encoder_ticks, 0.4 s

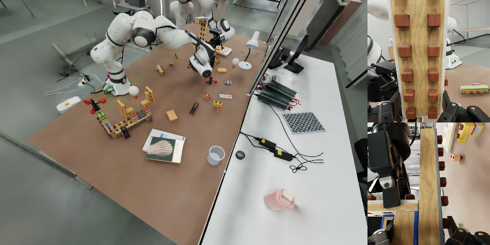R joints 6 45 25 -94 68 103 -44, 460 -2 208, -49 86 -14, 10 -10 -99, 76. L joints -58 42 41 -101 -97 77 143, 462 31 247, -47 -87 -17, -86 49 -15, 64. Camera 865 -1173 860, -23 55 -80, 89 46 6
2120,2562,2334,983,2826,3220,1550,76,1391,2521,2509,903,946,2927,3678,64

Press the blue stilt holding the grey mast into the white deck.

2121,2562,2335,983,2828,3222,1549,89,1390,2519,2510,903,947,2926,3678,24
